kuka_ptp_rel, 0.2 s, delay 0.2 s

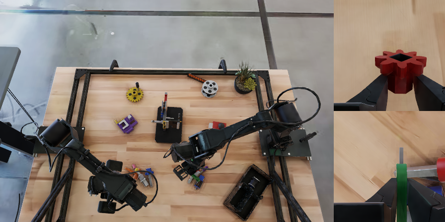R joints 14 111 79 -45 -14 66, -141 -75 73, -30 15 -94, 59 -74 -31, 8. L joints -37 116 82 -79 14 150, -203 256 65, 4 45 -89, 100 -7 0, 20. Camera -300 14 1030, 41 1 -91, 1 -100 0

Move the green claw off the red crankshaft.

R: PTP_REL {A1 1.75, A2 1.97, A3 2.91, A4 -3.70, A5 6.91, A6 5.60}
R: GRIP(0.0)
L: PTP_REL {A1 0.24, A2 -2.55, A3 -3.51, A4 4.02, A5 0.43, A6 -8.47}
L: GRIP(0.0)
